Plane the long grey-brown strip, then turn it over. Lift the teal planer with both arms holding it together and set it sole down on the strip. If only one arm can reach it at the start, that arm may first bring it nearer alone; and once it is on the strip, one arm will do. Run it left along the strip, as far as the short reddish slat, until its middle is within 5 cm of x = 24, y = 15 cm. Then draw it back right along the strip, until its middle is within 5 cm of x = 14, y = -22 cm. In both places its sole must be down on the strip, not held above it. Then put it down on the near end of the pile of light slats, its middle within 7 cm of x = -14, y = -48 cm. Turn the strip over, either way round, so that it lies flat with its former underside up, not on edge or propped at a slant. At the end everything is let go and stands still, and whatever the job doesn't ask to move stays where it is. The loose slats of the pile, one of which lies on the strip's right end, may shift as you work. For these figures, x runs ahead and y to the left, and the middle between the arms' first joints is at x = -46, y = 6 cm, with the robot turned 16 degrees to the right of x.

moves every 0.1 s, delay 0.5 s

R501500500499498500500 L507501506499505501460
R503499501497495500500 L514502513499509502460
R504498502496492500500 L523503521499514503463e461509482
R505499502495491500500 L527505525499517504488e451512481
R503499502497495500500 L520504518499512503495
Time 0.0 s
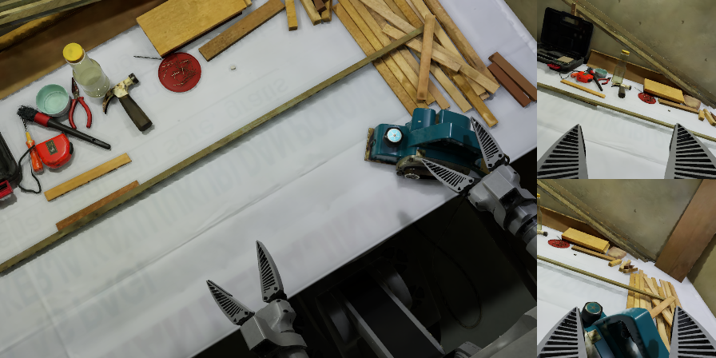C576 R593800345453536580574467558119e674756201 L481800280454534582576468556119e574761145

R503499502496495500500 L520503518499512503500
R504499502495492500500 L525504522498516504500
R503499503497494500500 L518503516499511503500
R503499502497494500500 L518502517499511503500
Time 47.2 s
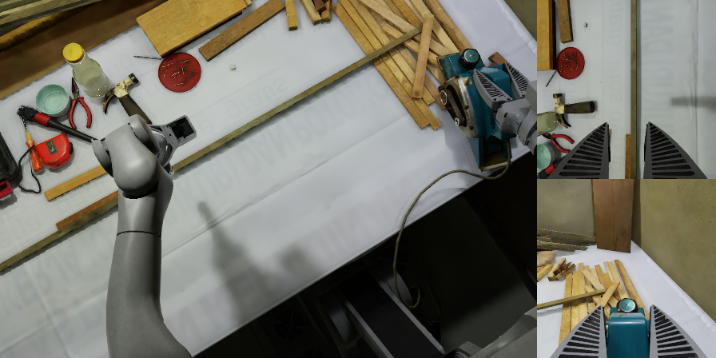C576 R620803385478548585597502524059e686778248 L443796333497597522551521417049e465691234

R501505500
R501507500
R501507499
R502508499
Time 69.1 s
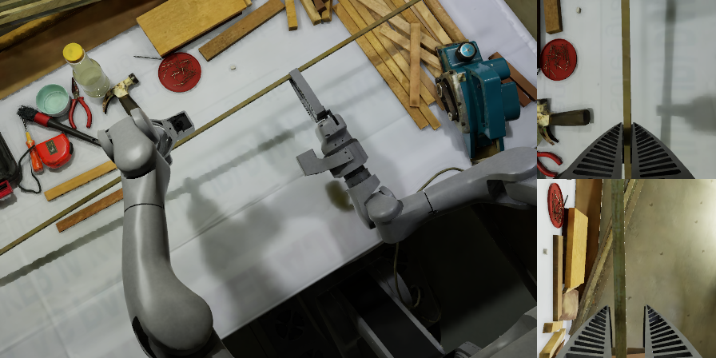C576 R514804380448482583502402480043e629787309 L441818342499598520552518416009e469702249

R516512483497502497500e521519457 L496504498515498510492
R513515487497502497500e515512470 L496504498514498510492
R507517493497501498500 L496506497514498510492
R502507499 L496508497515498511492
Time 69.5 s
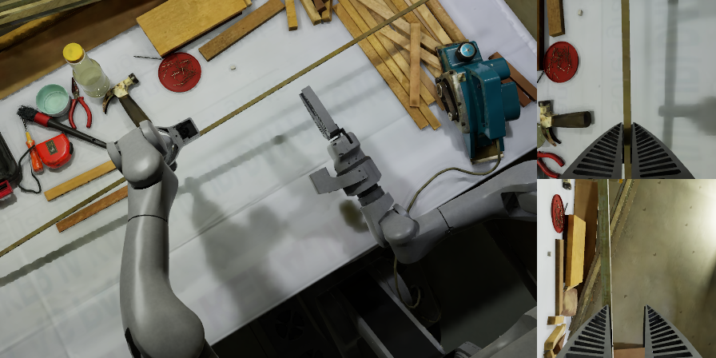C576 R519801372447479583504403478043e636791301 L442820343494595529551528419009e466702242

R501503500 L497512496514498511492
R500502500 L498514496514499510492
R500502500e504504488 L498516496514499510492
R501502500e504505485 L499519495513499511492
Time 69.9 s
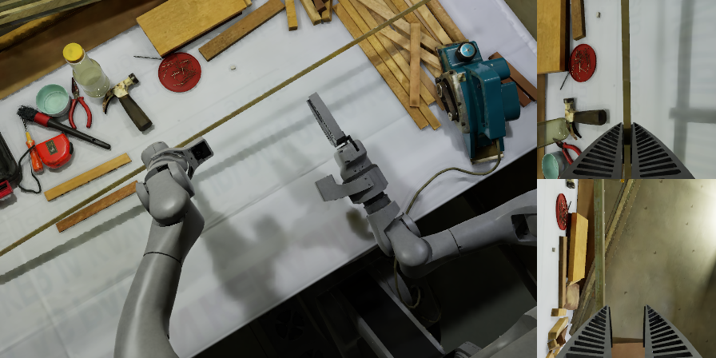C576 R523803368449482584501402480043e641796291 L441821343480585549547552429009e460705230

R501511497 L500521495512499511492
R501508498 L501520496511499510492e501538501
R501503500 L502515497507500506492e501529500
R501503500e503504486 L502517495504500504492
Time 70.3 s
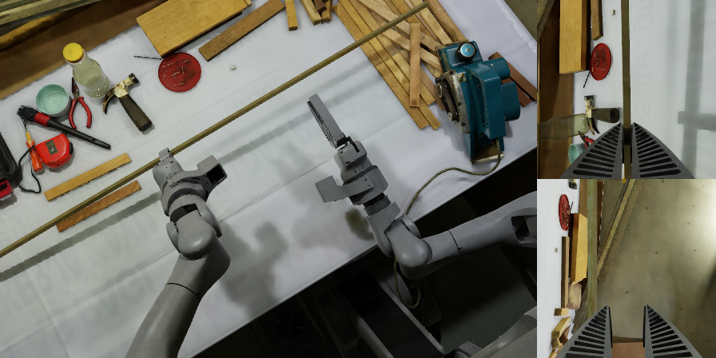C576 R522801369449481584502402478043e641796290 L440825344468568566539573444009e458714224

R501503500e504505483 L499510498505500505492
R500511497 L500507501505501505492
R500508498 L500506501504501504492
R501503500 L500502502503500502492
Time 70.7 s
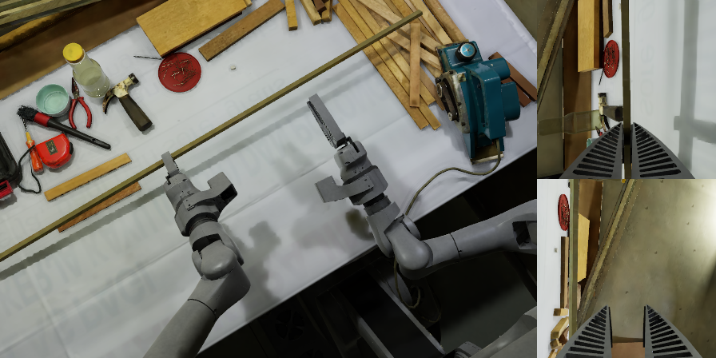C576 R523803368449482584501402480043e642798286 L441832342459553574530585456009e457726224

R501503500e503504485 L501501502502500502492
R501503500e503504482 L500502502503500503492
R500511496 L499504501503500503492
R500508498 L499503500502500503492
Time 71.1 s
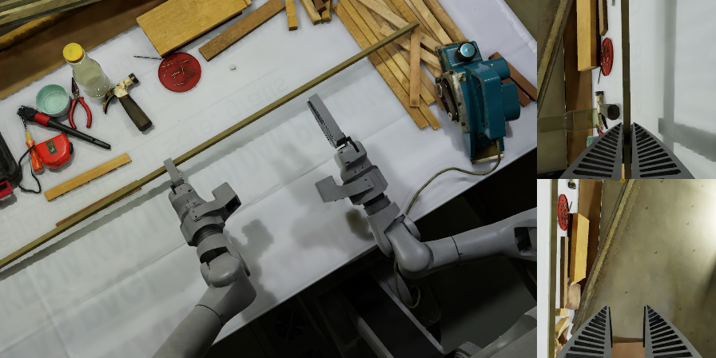C576 R523803368449482584501402480043e642799282 L440836341456546577525589461009e458733225

R501504500
R501504500e502502492 L499498502
R501503500e502501492 L498497502
R500506498 L498497501
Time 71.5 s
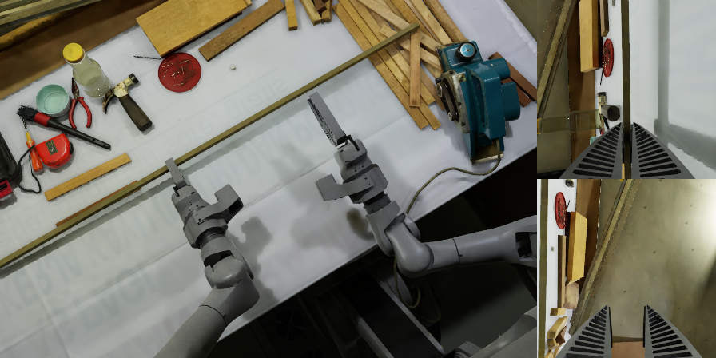C576 R523803368449482584501402479043e642800279 L441838342455543578523590464009e459736226

R500505499 L498497501
R500504500 L498497501
R501504500 L498497501
R501503500 L498497501
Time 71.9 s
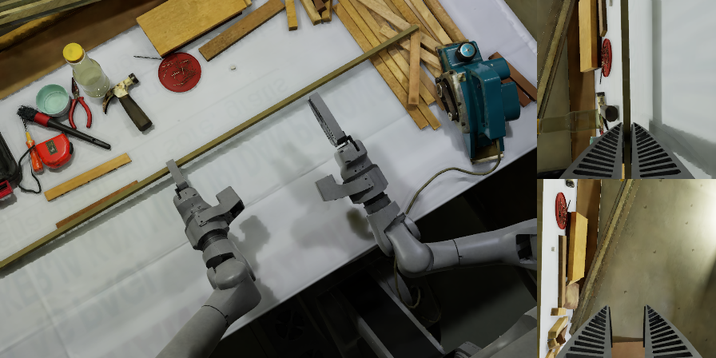C576 R523802368449482584501402479043e642800278 L441839342455542579522591464009e459738227

R501503500 L498497501
R501503500 L498497501
R501503500 L499498501
R501503500
R501502501
hold
L499499500500500500532
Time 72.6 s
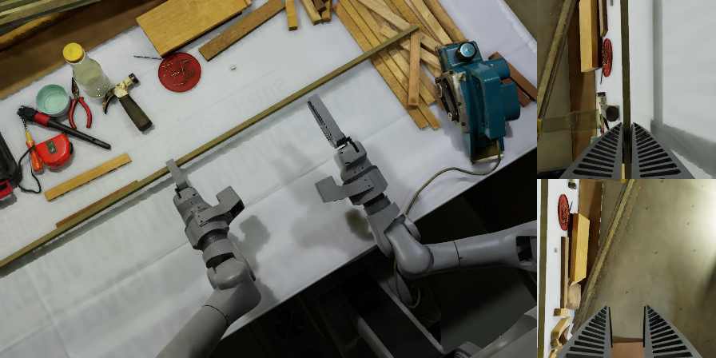C576 R522803368449482584501402480043e642800277 L441839342455541579522591465009e459738227

L500500500500500500532
L500500500500500500524
L500500500500500499505
hold
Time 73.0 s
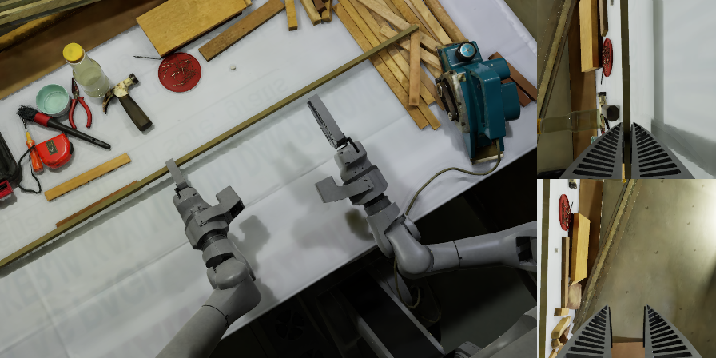C576 R523803368449482584501402480043e642800277 L441838342454541579521591465009e459738227

hold
L502501501
L506501494
L509500488
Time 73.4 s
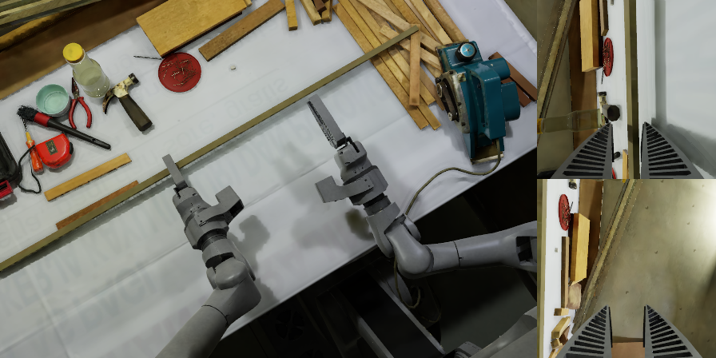C576 R523803368449482584501402480043e642800277 L440838342454541579521591465039e459738226

L512496479
L515494472
L515483471
L514474472
L511469477
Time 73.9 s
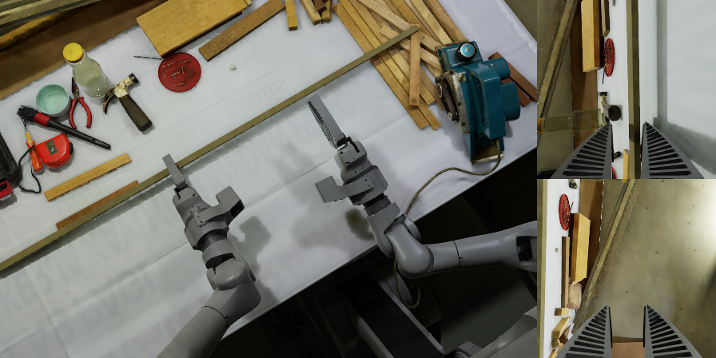C576 R523803368449482584501402480043e642800277 L442837340454541579521591465039e459737224

L509470480
L504482489
L500494496
hold
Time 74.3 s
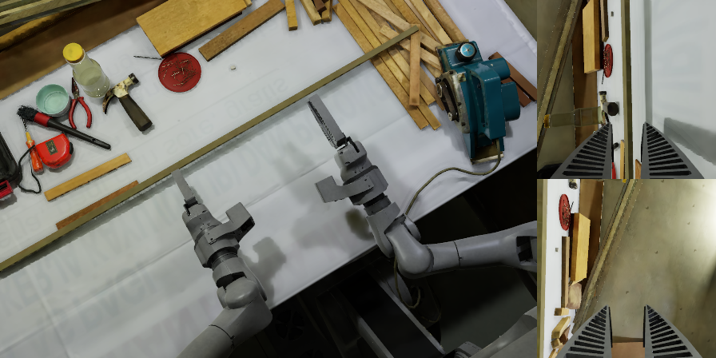C576 R523803368449482584501402480043e642800277 L448831329455542579522591465039e458734217

L501501499
hold
hold
hold
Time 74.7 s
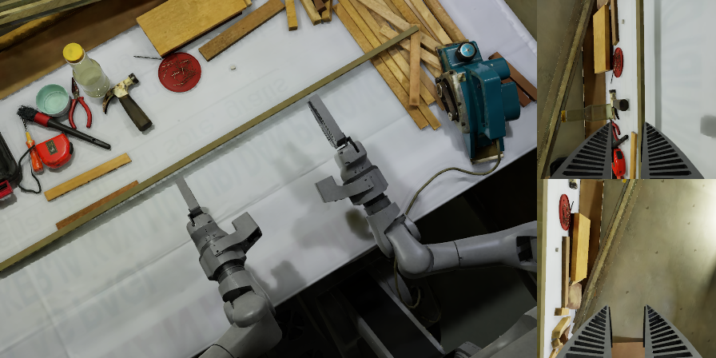C576 R523803368449482584501402480043e642800277 L450823325454541579522591465039e457731210

hold
hold
hold
hold
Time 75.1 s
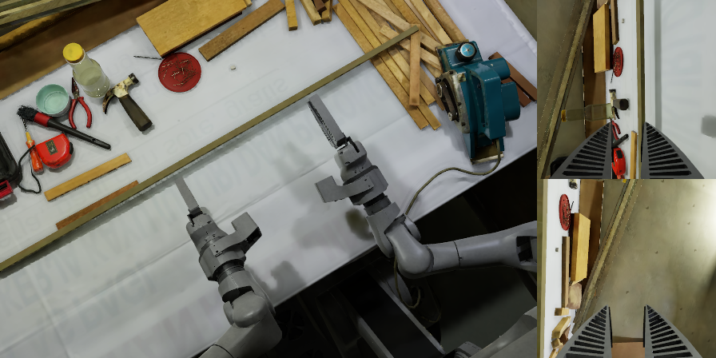C576 R523803368449482584501402480043e642800277 L451824324454541579522591465039e457730210

hold
hold
hold
hold
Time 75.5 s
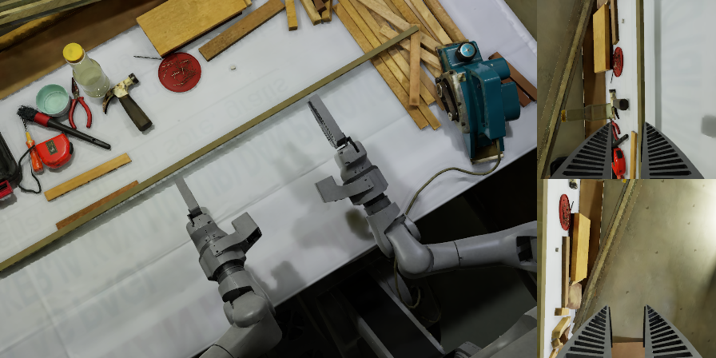C576 R523803368449482584501402480043e642800277 L451824324454541579522591465039e457730210

hold
hold
hold
hold
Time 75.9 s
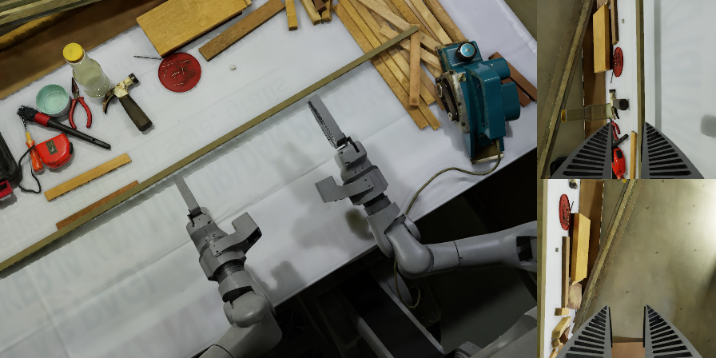C576 R523803368449482584501402480043e642800277 L451824324454541579522591465039e457730210

done
